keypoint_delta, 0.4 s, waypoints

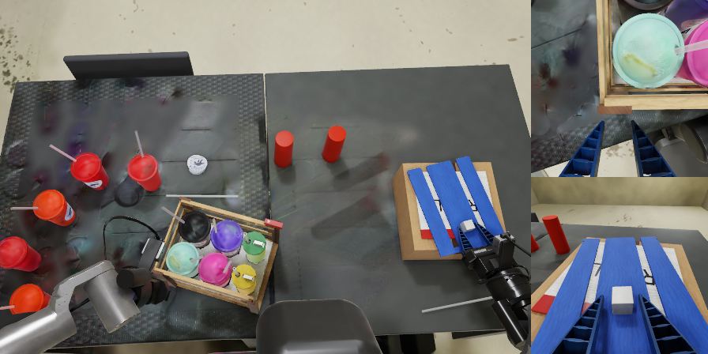R 525 1164 336, -23 36 91, 97 0 24, 43. L -278 1142 186, 7 97 25, 96 0 -28, 31. Camera 1308, -1 92 38, 100 1 0

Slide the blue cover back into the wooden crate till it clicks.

R499502507495499499504499501 L500500500504500499496500501
